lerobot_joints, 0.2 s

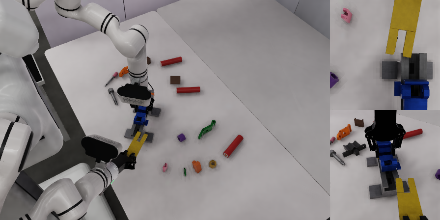R joints -41 104 -121 -123 -135 -38 -225, 222 -130 109, 58 45 -68, 62 -79 0, 18. L joints -86 -109 146 43 96 72 -104, 346 17 86, -1 0 -100, -73 68 1, 34. Camera 115 -540 935, 29 50 -82, 86 -51 0
{"right_j1.pos": -41.1, "right_j2.pos": 104.3, "right_j3.pos": -120.8, "right_j4.pos": -122.9, "right_j5.pos": -134.6, "right_j6.pos": -37.8, "right_j7.pos": -224.5, "right_grip.pos": 28, "left_j1.pos": -85.5, "left_j2.pos": -109.1, "left_j3.pos": 145.5, "left_j4.pos": 43.5, "left_j5.pos": 95.6, "left_j6.pos": 72.5, "left_j7.pos": -103.8, "left_grip.pos": 54}

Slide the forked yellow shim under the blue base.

{"right_j1.pos": -36.2, "right_j2.pos": 102.7, "right_j3.pos": -120.9, "right_j4.pos": -121.6, "right_j5.pos": -132.7, "right_j6.pos": -38.5, "right_j7.pos": -224.7, "right_grip.pos": 4, "left_j1.pos": -85.5, "left_j2.pos": -109.1, "left_j3.pos": 145.5, "left_j4.pos": 43.5, "left_j5.pos": 95.6, "left_j6.pos": 72.5, "left_j7.pos": -103.8, "left_grip.pos": 34}
